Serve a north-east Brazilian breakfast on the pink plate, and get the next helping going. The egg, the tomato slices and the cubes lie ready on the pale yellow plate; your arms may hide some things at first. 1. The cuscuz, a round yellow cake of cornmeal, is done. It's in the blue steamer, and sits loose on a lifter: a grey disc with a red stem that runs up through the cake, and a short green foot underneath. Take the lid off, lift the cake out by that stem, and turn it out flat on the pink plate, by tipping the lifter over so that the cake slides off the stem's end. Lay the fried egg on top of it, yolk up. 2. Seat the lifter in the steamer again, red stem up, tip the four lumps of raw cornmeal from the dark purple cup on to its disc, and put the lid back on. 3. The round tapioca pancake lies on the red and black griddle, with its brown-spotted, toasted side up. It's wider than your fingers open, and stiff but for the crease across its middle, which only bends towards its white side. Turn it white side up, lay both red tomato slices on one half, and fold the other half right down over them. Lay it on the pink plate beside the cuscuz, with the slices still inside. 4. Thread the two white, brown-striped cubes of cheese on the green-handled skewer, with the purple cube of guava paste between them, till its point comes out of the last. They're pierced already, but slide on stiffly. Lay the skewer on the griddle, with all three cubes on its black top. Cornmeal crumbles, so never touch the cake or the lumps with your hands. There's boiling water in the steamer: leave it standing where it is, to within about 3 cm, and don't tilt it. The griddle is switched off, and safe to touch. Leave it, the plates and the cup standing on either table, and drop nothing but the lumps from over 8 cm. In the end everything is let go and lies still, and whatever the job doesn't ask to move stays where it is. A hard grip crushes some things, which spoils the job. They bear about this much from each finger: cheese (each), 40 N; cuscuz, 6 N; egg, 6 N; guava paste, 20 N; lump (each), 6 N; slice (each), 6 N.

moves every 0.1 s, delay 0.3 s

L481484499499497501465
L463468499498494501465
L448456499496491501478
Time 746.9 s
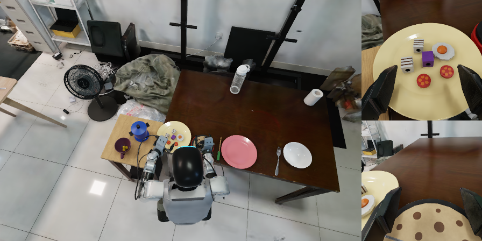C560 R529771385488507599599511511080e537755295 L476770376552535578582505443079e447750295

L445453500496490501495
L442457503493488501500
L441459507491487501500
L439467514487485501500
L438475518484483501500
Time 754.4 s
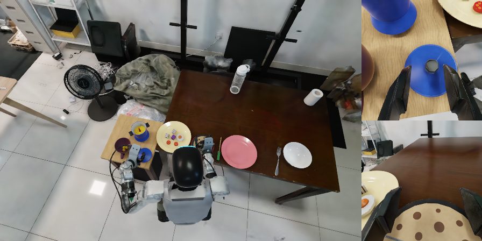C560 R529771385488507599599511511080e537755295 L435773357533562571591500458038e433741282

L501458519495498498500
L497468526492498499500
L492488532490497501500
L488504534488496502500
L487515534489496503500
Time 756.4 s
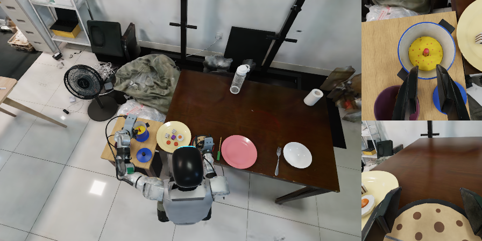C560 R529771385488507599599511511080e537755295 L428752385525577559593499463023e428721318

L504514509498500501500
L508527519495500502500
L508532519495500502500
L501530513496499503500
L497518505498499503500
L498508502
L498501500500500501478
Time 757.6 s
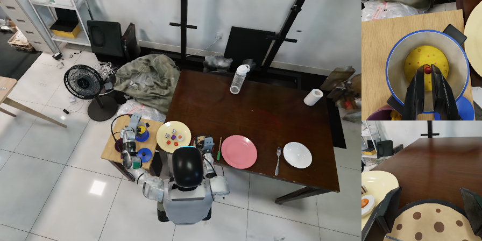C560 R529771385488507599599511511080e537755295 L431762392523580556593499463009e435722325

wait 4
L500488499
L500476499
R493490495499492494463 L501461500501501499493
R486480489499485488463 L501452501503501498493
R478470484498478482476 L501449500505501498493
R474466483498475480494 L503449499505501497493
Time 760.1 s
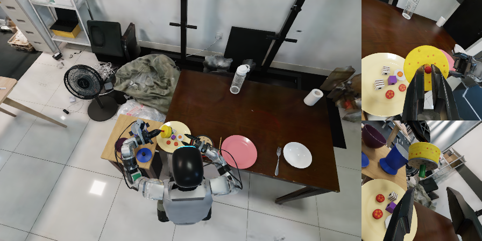C560 R497738364412494547534423554043e558748302 L469731372586507550545444431009e436738312

R504499504 L502496497
R504498503 L502497497
R503499502 L502498497
R502499501 L501498498
hold
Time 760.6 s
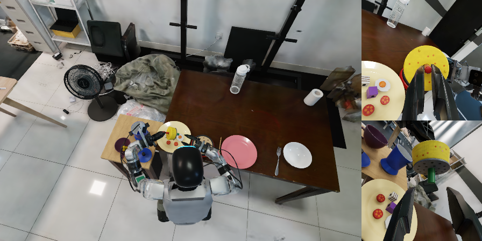C560 R497738364412494547534423554043e559748302 L473730369588494547535442427009e441743309

hold
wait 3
R491499507498501500494
R482498513496503500494
R478500515496502499500
R480502511497501498500
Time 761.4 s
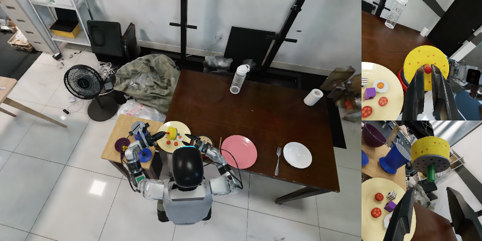C560 R498738365412494547534423553041e558748303 L474729369589493546534442426009e441743309

R483503509
R485503509
R490503505499500499463
R494502502499500499463
R497502500500500499477
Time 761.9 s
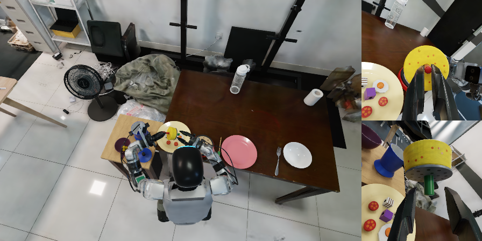C560 R490737370413495549535424555037e554749308 L474729369589493546534442426009e441743309

R498501501500501500488
R498500501500500500488
R498500500500500500488
hold
hold
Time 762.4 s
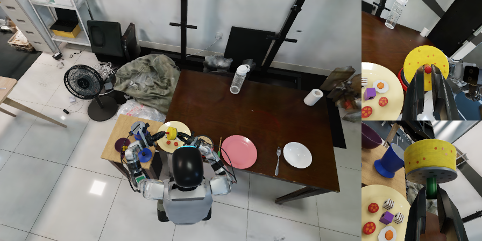C560 R488737371413496549535425556013e552749309 L474729369588493546534442426009e441743309

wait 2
L501500499500501500527
L501500499500501500527
L500501500500500500520
R500498500
hold
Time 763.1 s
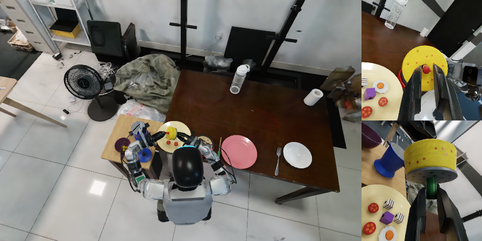C560 R488738371413497550535425556013e552749309 L474729369589493545533442426022e441743309

hold
hold
hold
hold
L488497498
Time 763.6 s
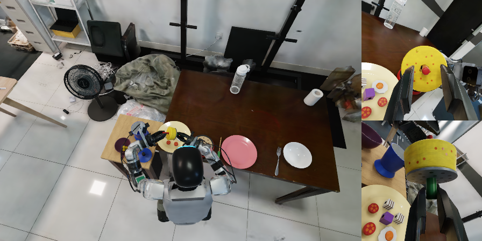C560 R488738371413497549534424556013e552749309 L474729369589492545533442426034e440743309

L476494495
L466491493
L465490492
R520506500500502499490 L477492495
R539513500500503499490 L490495497
R558516493502510495490 L498497499
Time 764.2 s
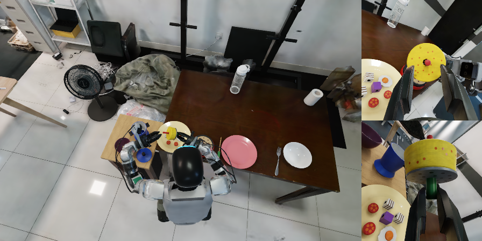C560 R488738371413497549535424556013e553749308 L466728367589494546534442426034e436741308

R564513487504517493490 L499497499
R568508481507522490490 L499498499
R567504480510524487490 L499498499
R569506479509525486490 L499498499
R570507477508526487490
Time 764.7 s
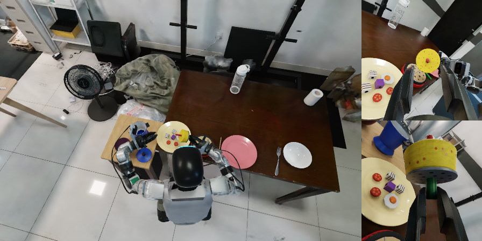C560 R508745368421503561537422551013e561746297 L462727366589493546534441426034e434739307

R571510475507526488490
R571512474505526489490
R570517472503526491490
R570521470501527492490
R570523467500528493490
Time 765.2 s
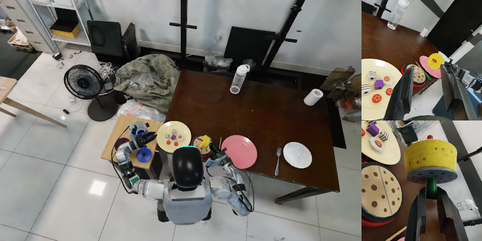C560 R539750359451507587539412528013e564740275 L462726366589492546533442426034e434739307

R570525465499528494490
R570526463499528495490 Le496497498
R570527462498528495490 Le496497498
R558525468493523493490
R545522474488518492490
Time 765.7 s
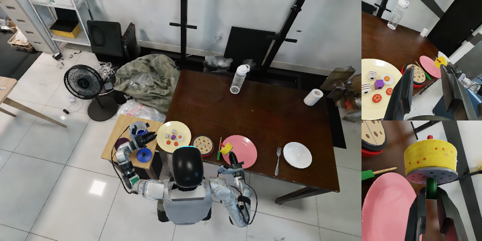C560 R568758348490505599540409508013e559736264 L462726366589492546533442426034e433739307

R526516486482510489490
R514515492477506488490
R505510498476502486490
R503507500476501485490
R502505501476500483490
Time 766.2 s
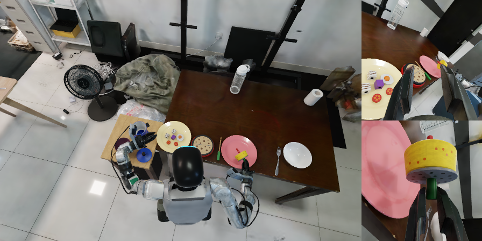C560 R587766340517516597533406509013e558736263 L462726366589493546533442426034e433738306

R502502501476500482490
R501499502477499481490
R501496502477498481490
R501493503477498482490
R500490505477498482490
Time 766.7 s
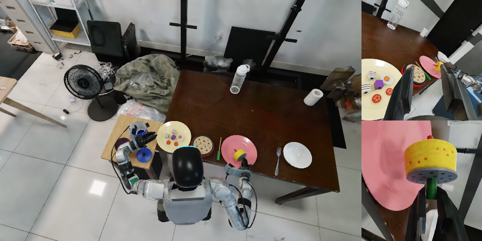C560 R586768343523541588513409538013e559734262 L462726366589492546533442426034e433738306

R500489506478497482490
R500489506478497482490
R501490505477497483490
R500491506477497483490
R501491506477497483490
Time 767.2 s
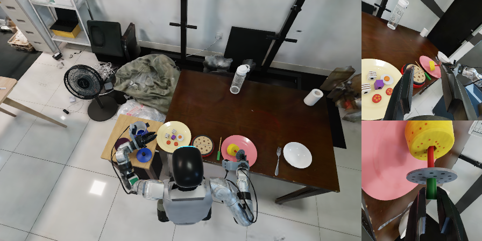C560 R583764348529560575489424565013e565733267 L462726366589492546533442426034e433738306

R501492506477497484490
R506486496486500490490
R510481486495502496490
R511475482502503500490
R511470485505502500490
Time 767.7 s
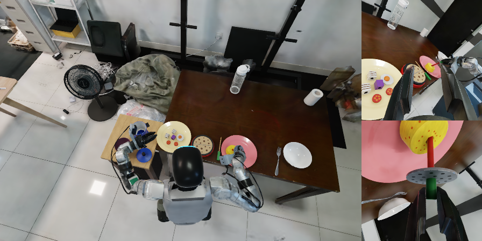C560 R581760353539572557469452582013e574730279 L462726366589492546533442426034e433738306

R508477492505502499490
R506487496503502499490
R505495499
R506498497
R506499497
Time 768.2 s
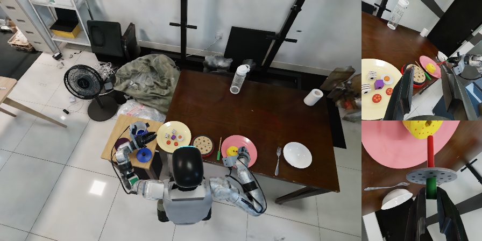C560 R583752347539572557471451582013e575725275 L462726366589492546533442426034e433738306

R506499497
R505499498
R504499499
R504499499
R503500499
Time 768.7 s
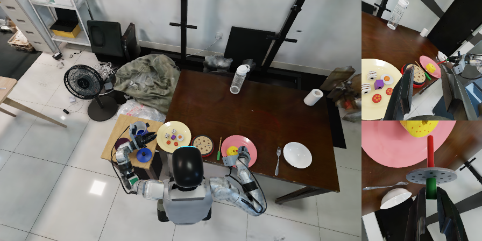C560 R583751347539572558471450582013e575725275 L462726366589492546533442426034e433738306

hold
hold
hold
hold
R475501512501494513490
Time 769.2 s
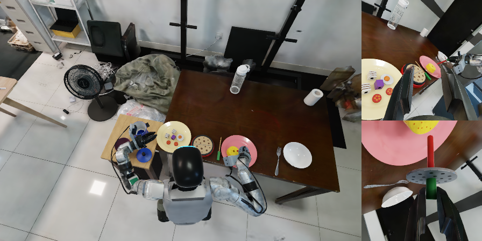C560 R584750347541571557472451582013e575725276 L462726366589492546533442426034e433738306

R450502524502488526490
R429504531502482537490
R424507530501481539490
R424507528501481540490
R423505527501481540490
R422503523502482540490
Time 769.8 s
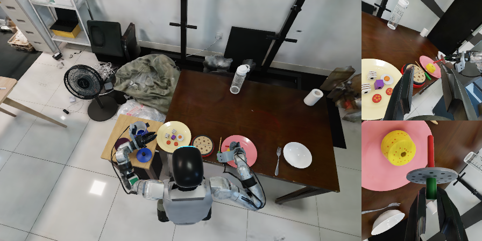C560 R569750355512576564475440576013e575728282 L462726366589492546533442426034e433738306

R421500520504481540490
R421495516507481540490
R421491513509481539490
R420485510511482539490
R420482507513483539490
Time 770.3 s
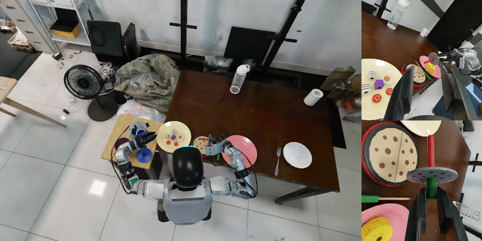C560 R537750367454562564497427568013e571738295 L462726366589492546533442426034e433738306

R422479504513484537490
R425478502513484534490
R434477499510488523490
R442478497506492513490
R463482495503495505490
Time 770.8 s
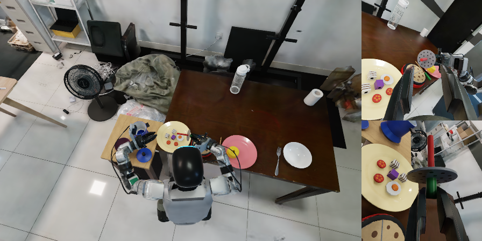C560 R505744372419514557527423558013e557749302 L462726366589492546533442426034e433738306

R479487496502497502490
R490490495502497502490
R491490495503497502490
R491489495503496503490
R491490495503496503490
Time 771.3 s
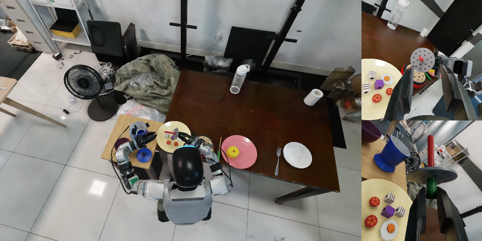C560 R490740372415500552535425556013e547752307 L462726366589492546533442426034e433738306

R493491496502497502490
R496495497
R498497498
R499498499
hold
